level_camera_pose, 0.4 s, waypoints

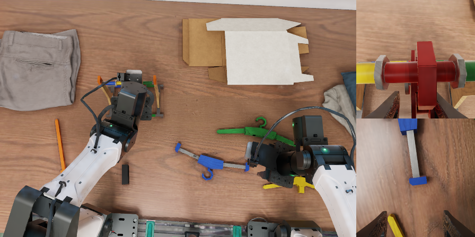R 229 828 121, -33 94 8, 26 1 97, 49. L -123 808 318, 0 71 71, 100 1 -1, 28. Camera 921, 0 96 30, 100 0 0
R557707280467594508526501597049 L469702330500571571600501499028

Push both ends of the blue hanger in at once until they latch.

R557707280467594508526501597050 L470690318503570572600498498029
